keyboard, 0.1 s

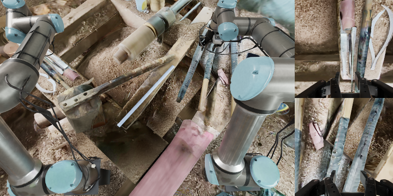R 342 838 701, 0 100 0, -100 0 8, 60. L -621 769 716, -22 96 19, -64 1 -77, 39. Camera 968, -2 91 42, 100 2 0

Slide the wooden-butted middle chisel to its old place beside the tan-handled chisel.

R> d3 f2 e1 L> x1
